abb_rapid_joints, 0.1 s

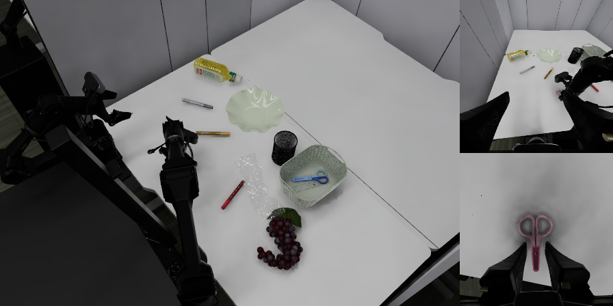R joints 68 144 -113 2 68 37, 190 133 16, -1 -2 -100, 46 -89 1, 34. L joints -3 -2 -29 1 66 -2, 96 309 257, 85 -2 -53, 0 -100 3, 100. Camera -105 -611 1259, 32 46 -83, 82 -57 0
T_ROB_R: MoveAbsJ [67.7,143.9,-113.4,2.0,67.7,37.0], vmax, fine, tool0;
T_ROB_R: g_MoveTo 33.5;
T_ROB_L: MoveAbsJ [-3.2,-1.9,-28.8,1.2,66.1,-2.5], vmax, fine, tool0;
T_ROB_L: g_MoveTo 99.8;

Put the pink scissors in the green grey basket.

T_ROB_R: MoveAbsJ [67.8,144.0,-112.7,1.6,66.7,37.2], vmax, fine, tool0;
T_ROB_R: g_MoveTo 34.1;
